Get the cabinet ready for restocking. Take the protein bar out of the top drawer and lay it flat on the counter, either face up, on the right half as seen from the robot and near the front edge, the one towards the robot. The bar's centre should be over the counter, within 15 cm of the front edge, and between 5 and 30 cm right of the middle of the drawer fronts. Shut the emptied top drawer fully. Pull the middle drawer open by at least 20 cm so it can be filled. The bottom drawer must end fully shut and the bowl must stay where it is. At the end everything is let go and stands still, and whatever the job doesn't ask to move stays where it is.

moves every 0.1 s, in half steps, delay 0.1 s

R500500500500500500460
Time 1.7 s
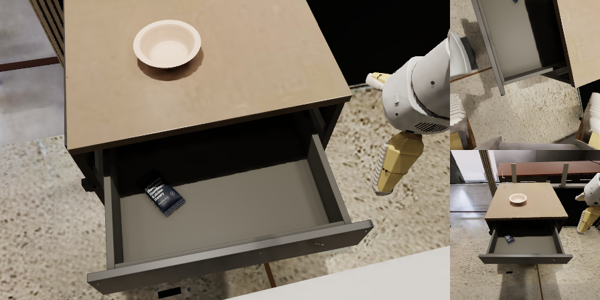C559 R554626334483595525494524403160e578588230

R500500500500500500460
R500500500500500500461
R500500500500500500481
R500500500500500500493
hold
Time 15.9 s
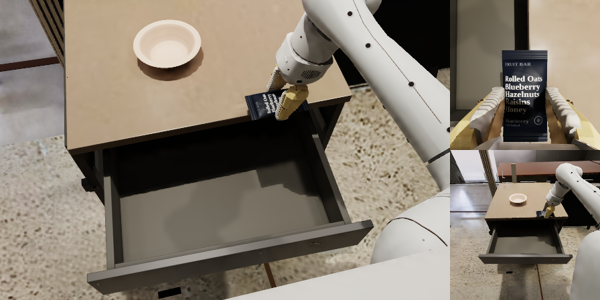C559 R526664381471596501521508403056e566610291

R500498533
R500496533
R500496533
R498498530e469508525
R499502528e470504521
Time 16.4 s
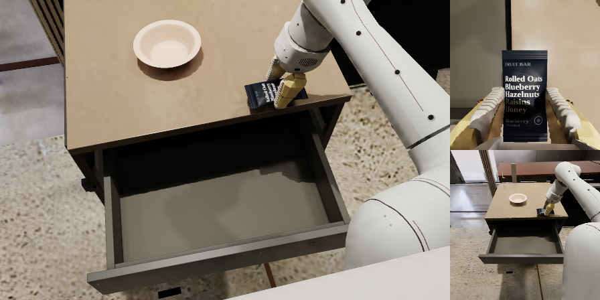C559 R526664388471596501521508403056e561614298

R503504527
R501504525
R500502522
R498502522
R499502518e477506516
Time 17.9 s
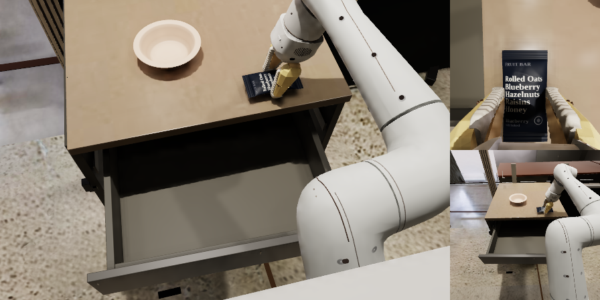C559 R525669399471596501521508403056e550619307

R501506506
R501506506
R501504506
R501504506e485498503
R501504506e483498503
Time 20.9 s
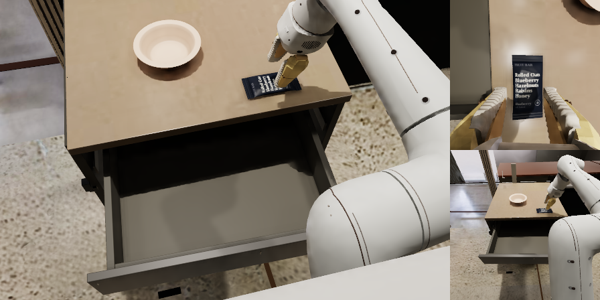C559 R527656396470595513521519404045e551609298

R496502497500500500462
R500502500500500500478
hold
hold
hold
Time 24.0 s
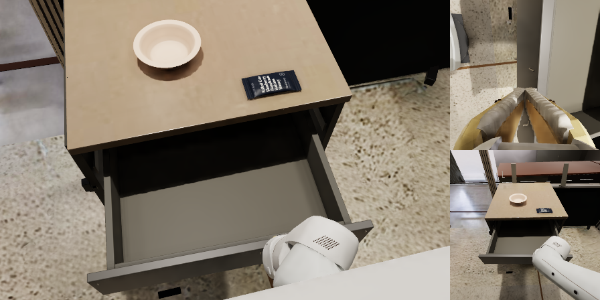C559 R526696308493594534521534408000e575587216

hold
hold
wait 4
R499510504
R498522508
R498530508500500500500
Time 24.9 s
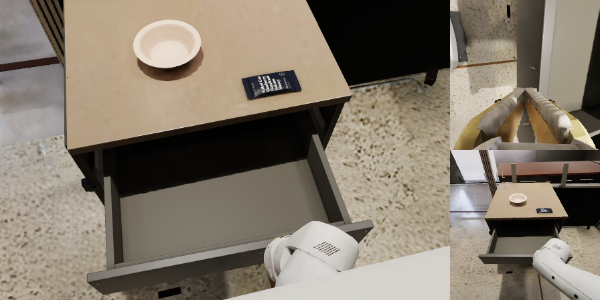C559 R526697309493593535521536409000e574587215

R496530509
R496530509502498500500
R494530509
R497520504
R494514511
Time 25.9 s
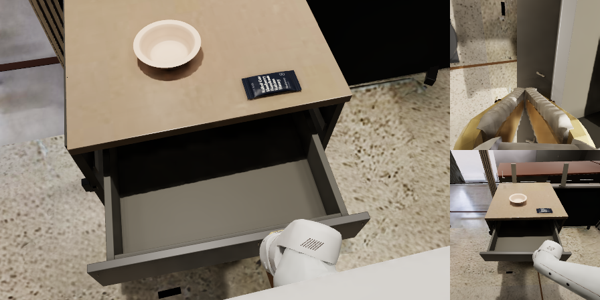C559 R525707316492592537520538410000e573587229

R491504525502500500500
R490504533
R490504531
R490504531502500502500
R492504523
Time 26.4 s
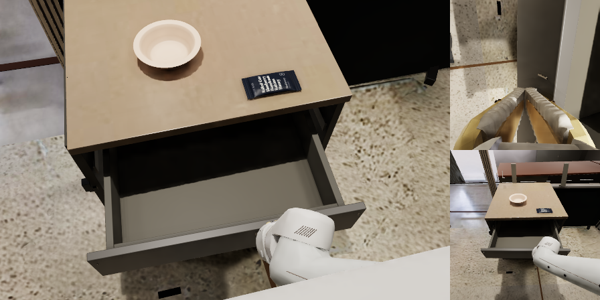C559 R524708322492592539520539410000e573588235

R492504523
R493504527
R492504531502500500500
R492506531
R490506531502498500500
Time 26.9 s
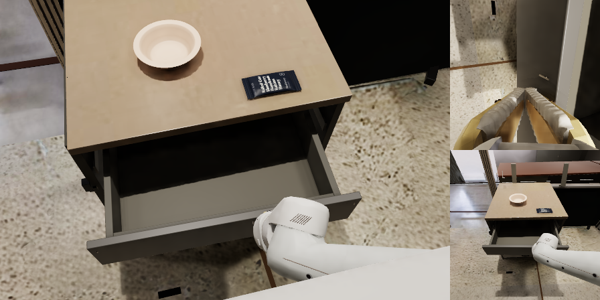C559 R523709328492591540520541411000e572588241

R490506531
R490506531
R492504521
R492502521502500500500
R495504527
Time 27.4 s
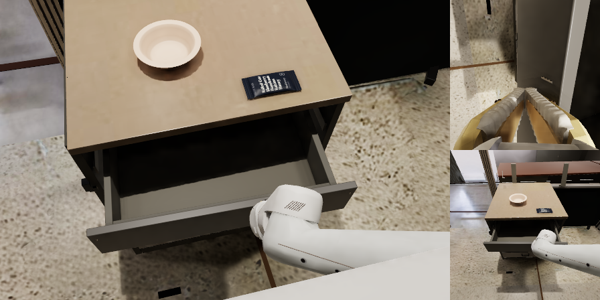C559 R521710335491591541521542412000e571589248

R492504533502500500500
R492506531
R492506529502500502500
R492506531
R492504531
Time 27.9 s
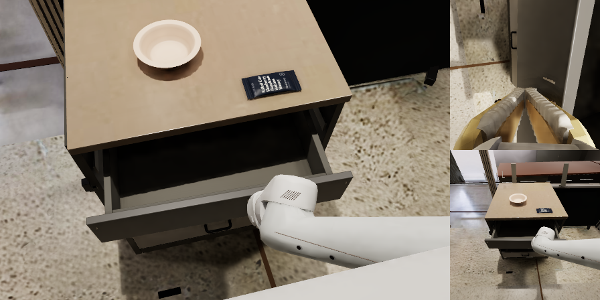C559 R520711342491590543520544412000e570590254

R492502523
R493504523502500500500
R493506527
R492504531
R490504531502500500500
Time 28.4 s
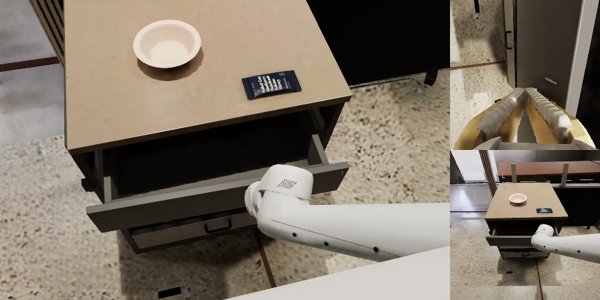C559 R519712348490590544520545413000e568591259

R492506533
R492506531502500500500
R492504531
R492504521
R493504523502500500500
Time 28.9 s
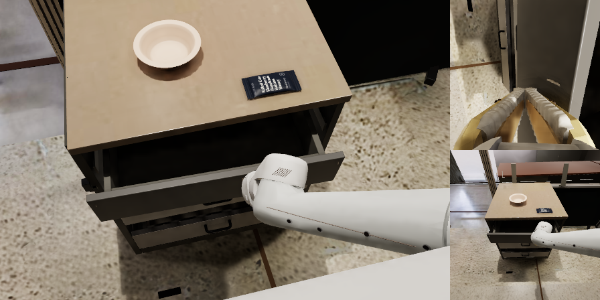C559 R518713355490589545519546413000e567593265

R493506527
R492504533
R490504533502498500500
R490506533
R492506531502500500500
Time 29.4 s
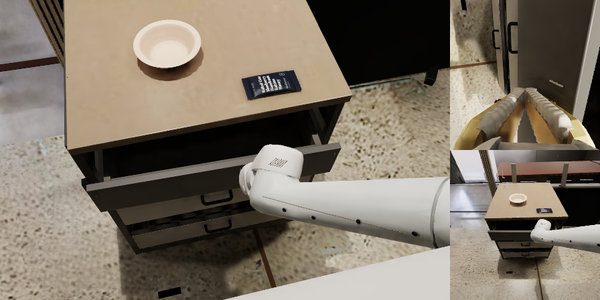C559 R516714361490588546520547414000e565595270

R492504529
R493504523
R494504521502500500500
R494504521
R492502521
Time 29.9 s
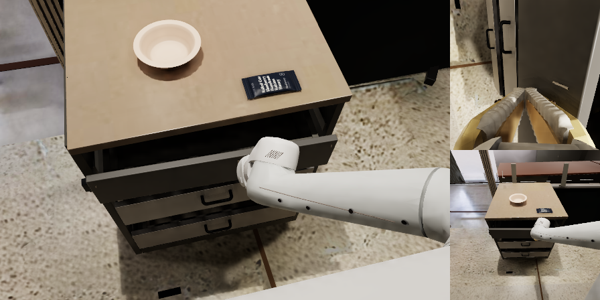C559 R515715367490587547519548415000e563596274

R492502521
R492502519502500500500
R495504517
R495504515
R495502515
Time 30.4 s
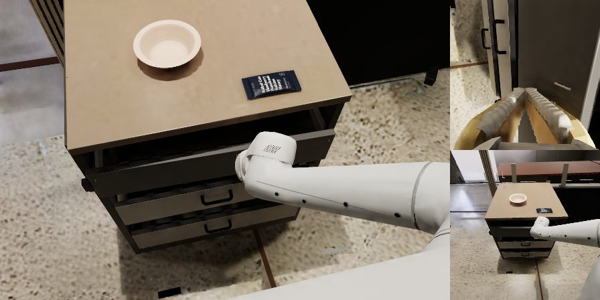C559 R515716371490587548519549415000e562597277

R493502513
R494502511
R496502511502498500500
R495502513
R495502513
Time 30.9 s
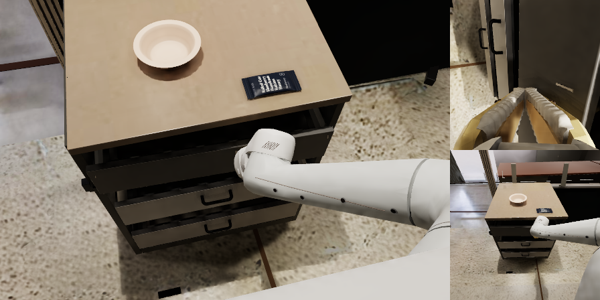C559 R514716373490587549520550416000e561598278

R495502513
R495502513
R496502511
R496502511
R495502513502500502500
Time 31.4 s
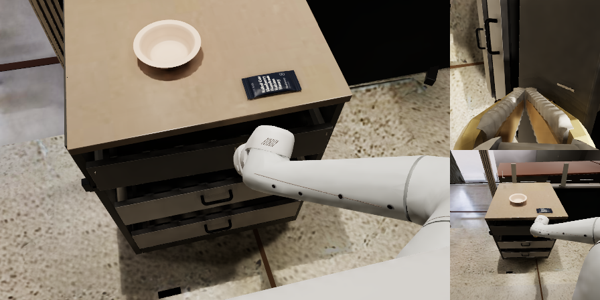C559 R514717375490587549520550416000e561599280

R496500509
R497500506
hold
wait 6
R499500504
R498500508
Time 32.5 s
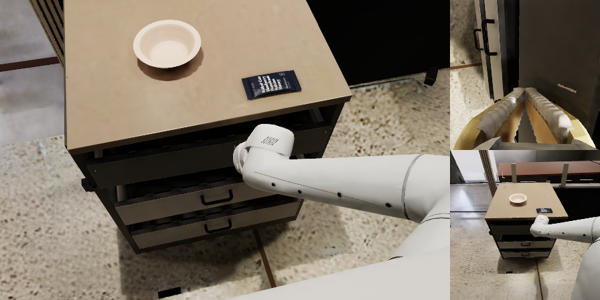C559 R513717377489586550519551416000e560599281

R499500506
R499500506
R498500508
R499500506
R500500500
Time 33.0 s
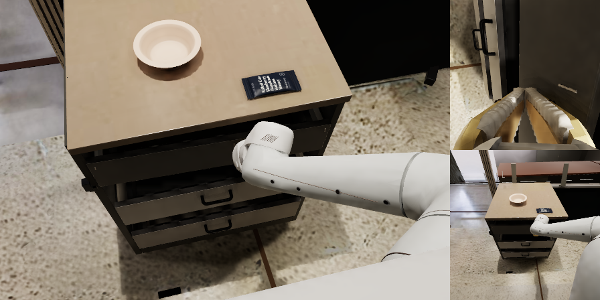C559 R513717378489586549519551416000e560600282

hold
R500500498
hold
hold
hold
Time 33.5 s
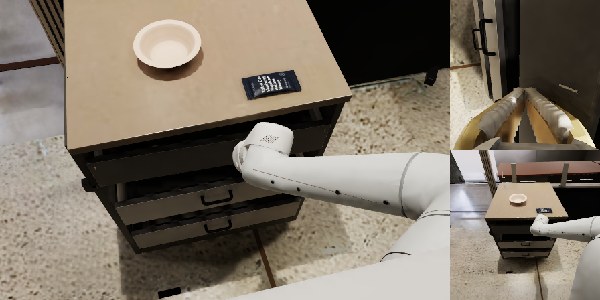C559 R513718378489586550519551416000e560600282

R498508491
R497516483
R496522477
R498524477
R498524477
R499524475
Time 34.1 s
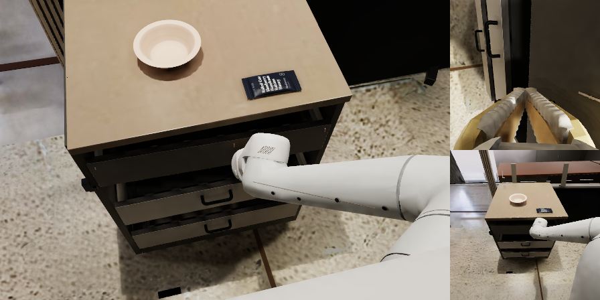C559 R512721375489586550519552416000e560600282

R499526475
R501518484
R498520489
R491526492
R487532491
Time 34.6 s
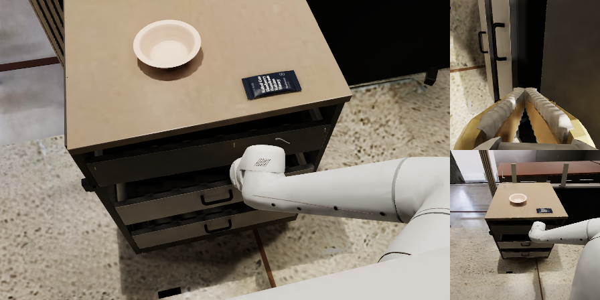C559 R511726371489586550519552417000e559601283

R485530491
R485530491
R487532491
R487532491
R489526492
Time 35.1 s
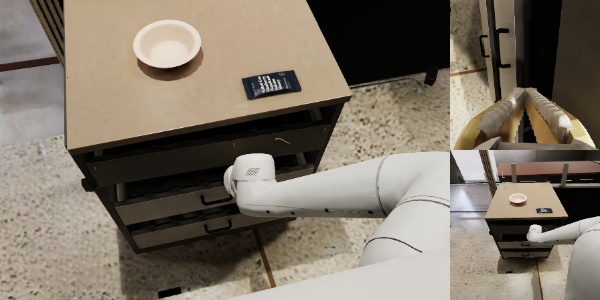C559 R507732371488586550519552417000e557604288

R489526492498500498527
R489528492498500498527
R485532491498500500518
R487532491
R487530491
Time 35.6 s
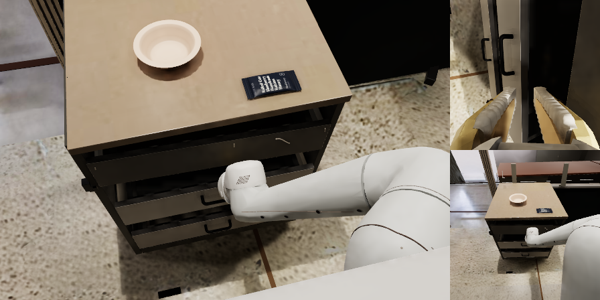C559 R504738370488586550519552416026e555607292

R487530491
R487530491
R489526492
R489524494
R487526493
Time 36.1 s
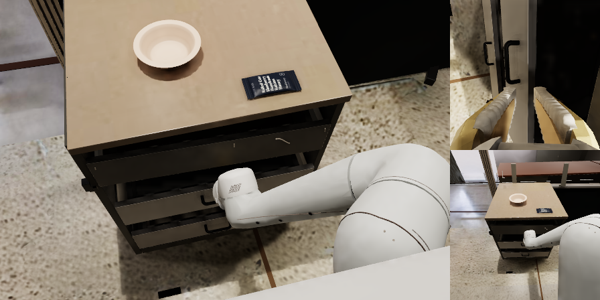C559 R501744369488586550519551416026e552610297

R485528493
R485530493
R485530493
R485528493
R485528493
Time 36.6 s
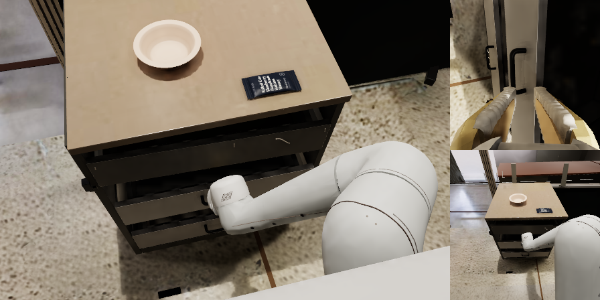C559 R497751368488586550519551416026e550615302

R489524496
R494526499
R497528504
R499530504
R502526502
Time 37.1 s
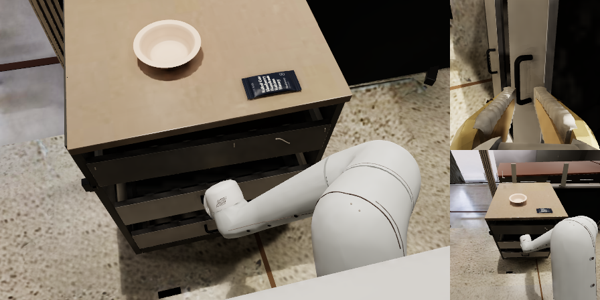C559 R495757368488586550519551416026e548619306

R504526503
R503524505
R503524505
R503520505
R506520503
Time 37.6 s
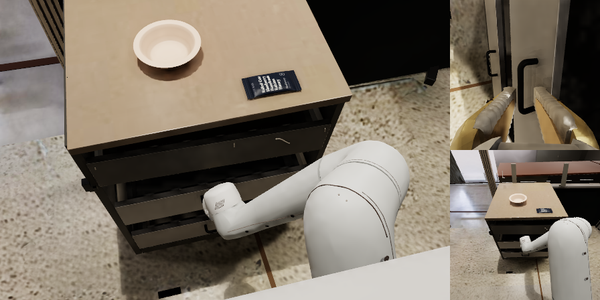C559 R494763369488586550519551416026e547623310

R506518501
R508516500
R506514501
R504512501
R504510499
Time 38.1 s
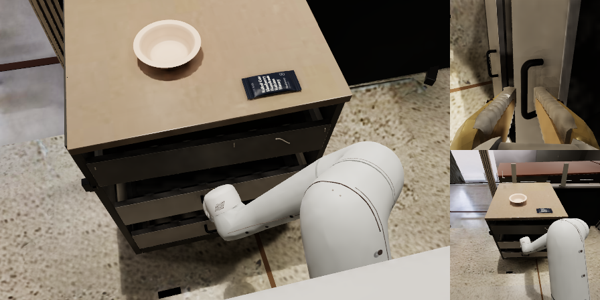C559 R494766369488586550519551416026e546626312

R504510499
R504512499
R504512499
R504512499
R502510500
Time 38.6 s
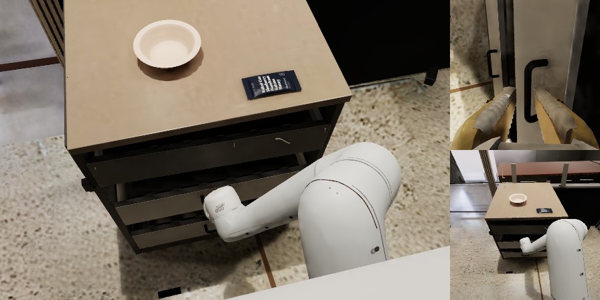C559 R494768369488586550519551416026e546628313

R502510500
R504510499
R504512499
R504512499
R502512498
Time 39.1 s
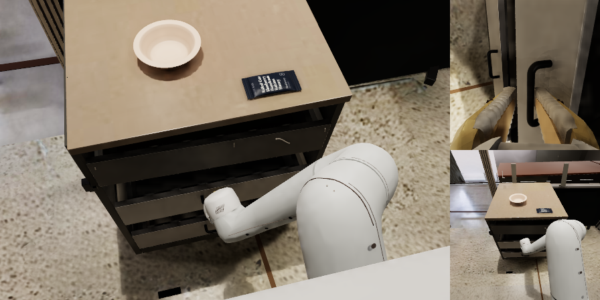C559 R494771370488586550519551416026e546630314

R504510499
R504506499
R504502501
hold
R504502499
R502502498
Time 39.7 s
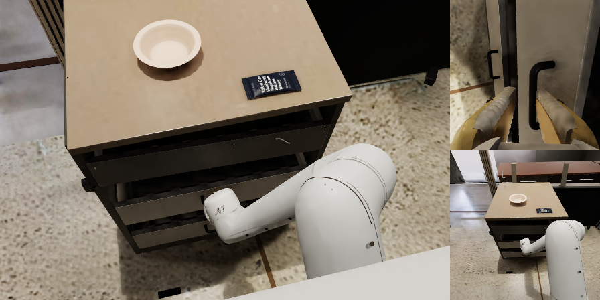C559 R494772370488586550519551416026e546631315

hold
hold
R500500500498500498480
R500500502498500498480
R502502488500500500490
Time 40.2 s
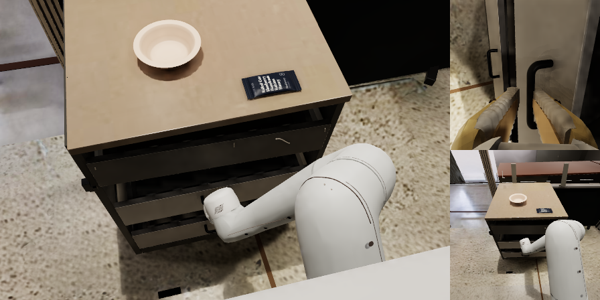C559 R495772370489586550519551416011e546631315

R505504474
R506504467
R509504465
R509504465
R509502465
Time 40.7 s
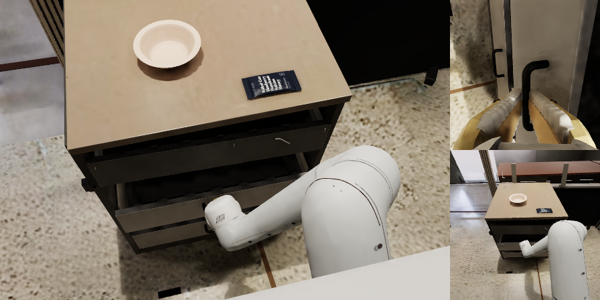C559 R496771365489586550519552416004e548630314

R509502465
R508502467
R507502473
R508502471
R508502469
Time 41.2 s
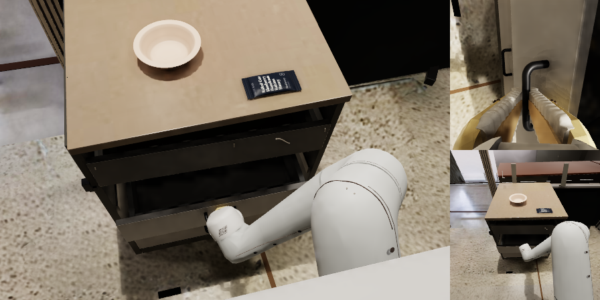C559 R497772358489586550519551416004e551630312

R508502467
R508502467
R508502467
R508502467
R508502467
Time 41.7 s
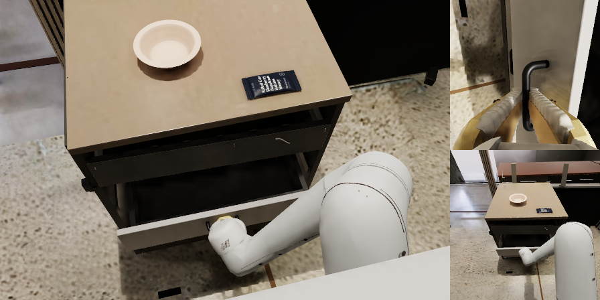C559 R499772351489586550519551416004e553630311

R507502477
R507502477
R507500473
R508502467
R508502469
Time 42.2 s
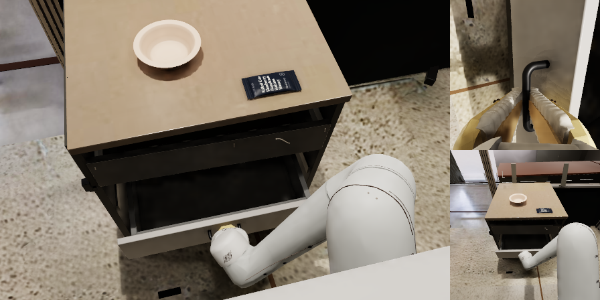C559 R500772345489586550519551416004e554629310

R508500469
R508500467
R508500467
R506500479
R506502479
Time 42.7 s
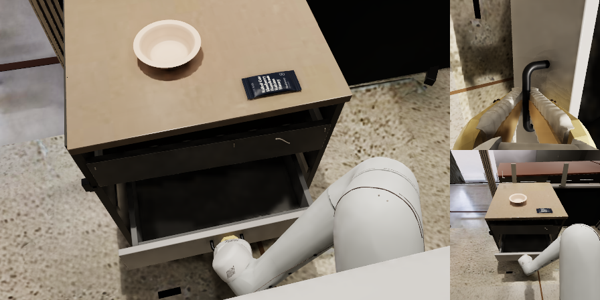C559 R502772337489586550519551416004e556630309

R507500475
R508502469
R508502467
R508502467
R508502469
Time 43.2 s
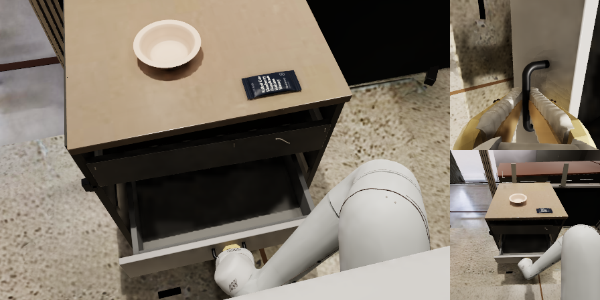C559 R503772331489586550518551416004e557630309

R508502471
R507502477
R506502479
R506502479
R506502479
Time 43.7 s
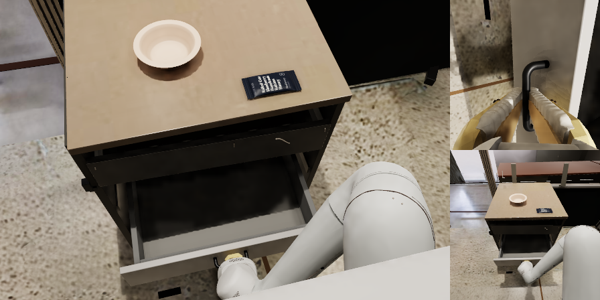C559 R504772326489586550519551416004e558630308

R506502481
R505502483
R505502483
R505502485
R505502487
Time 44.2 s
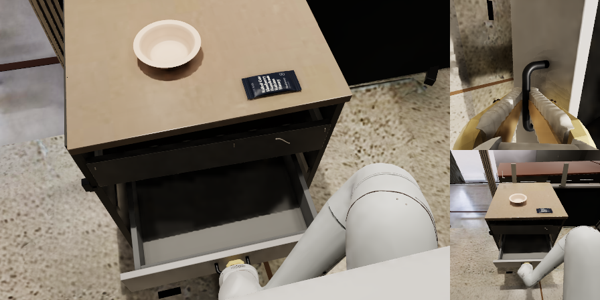C559 R505771322489586550519551416004e558631308

R505502487
R505502487
R505502487
R504502489
R504504489
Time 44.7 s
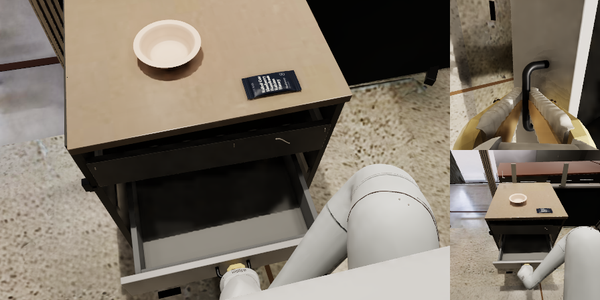C559 R506771319489586550519551416004e559631308

R505504487
R505502487
R505502487
R505504487
R505502487
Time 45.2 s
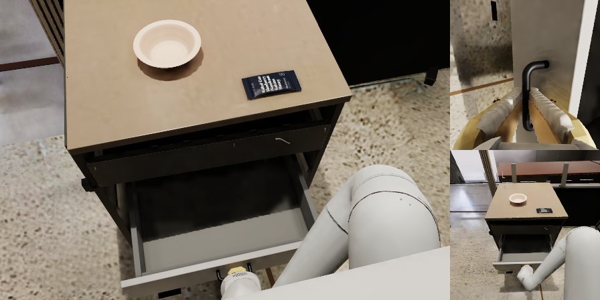C559 R506771317489586550519551416004e559632308

R504502491
R503504494
R503502496
R503502496
R503502496
R503502496
R503502496
R503502496
R502502498
R503502493498500500523
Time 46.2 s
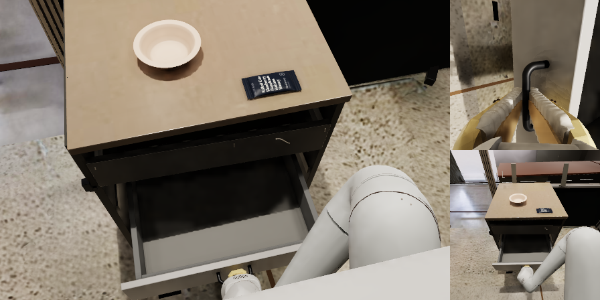C559 R507771316489586550519551416004e559632308

R505502487498500500523
R502488492500500500512
R500476498
R498460500
R498452498
